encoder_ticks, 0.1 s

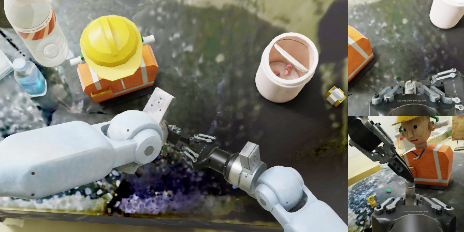R joints -67 59 8 104 35 -18 -17, 463 -30 115, 63 69 -35, 63 -72 -29, 20. L joints -42 -67 93 -104 -129 27 -34, 476 -35 160, 30 -27 -92, -67 -74 0, 20. Camera 160 19 1231, 30 -6 -95, -19 -98 0
1287,2724,2141,3229,2441,1839,1851,20,1571,1290,3101,870,578,2354,1660,20

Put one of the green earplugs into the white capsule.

1287,2724,2141,3229,2441,1840,1851,0,1563,1295,3096,863,569,2361,1657,20
